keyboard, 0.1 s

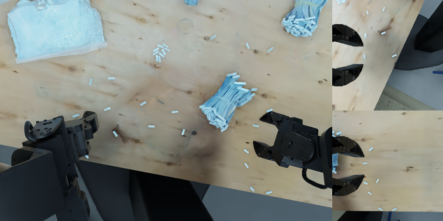R 361 801 -228, -3 100 -10, -30 -10 -95, 44. L -40 801 -185, 10 99 3, -98 10 -17, 44. Camera 850, 17 96 -21, 98 -18 0

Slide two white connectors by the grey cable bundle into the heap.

R> f4 x1 L> f4 q1 x1
